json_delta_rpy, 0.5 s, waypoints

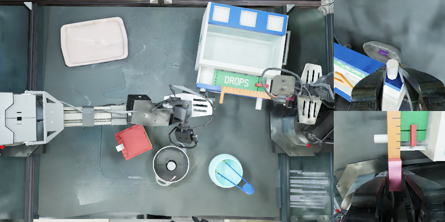R 80 -365 152, 2 15 -99, 99 -16 0, 18. L 94 -132 79, 28 -52 -81, 12 85 -51, 14. Camera 1 -1 861, 6 -3 -100, 0 -100 3

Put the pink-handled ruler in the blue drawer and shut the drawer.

{"right": {"position": {"x": -0.1, "y": -0.1, "z": -0.1}, "grip": 0.00}, "left": {"position": {"x": -75.3, "y": 13.6, "z": 0.1}, "rotation": {"roll": 0.5, "pitch": 0.4, "yaw": -1.2}, "grip": 0.00}}
